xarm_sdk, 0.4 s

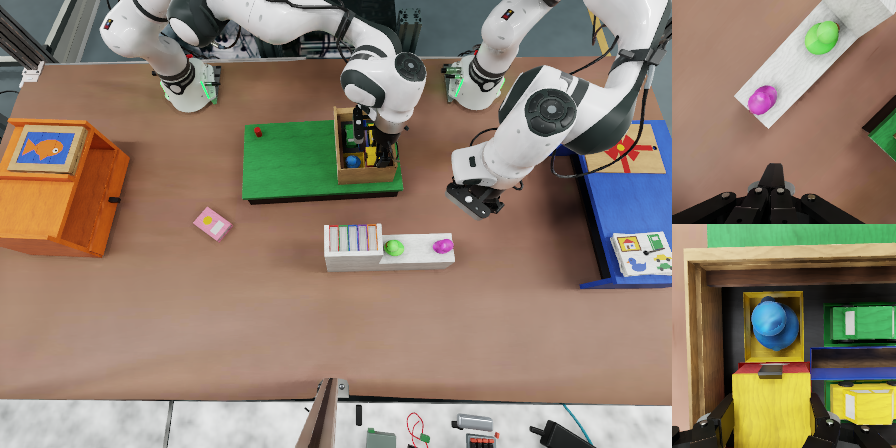R 336 139 153, 0 -11 -99, -100 -6 0, 62. L 548 331 293, 0 0 -100, -70 -71 0, 0. Camera 853 32 1049, -32 -1 -95, 0 100 -1
right.set_servo_cartesian([336.4, 138.8, 153.4, 179.8, -6.1, -86.5])
right.set_gripper_position(594)
left.set_servo_cartesian([548.3, 331.5, 293.2, 179.9, 0.1, -44.5])
left.set_gripper_position(0)

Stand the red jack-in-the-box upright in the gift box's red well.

right.set_servo_cartesian([334.5, 136.7, 151.2, 179.8, -5.6, -86.8])
right.set_gripper_position(209)
left.set_servo_cartesian([548.5, 331.7, 293.1, 179.9, 0.1, -44.5])
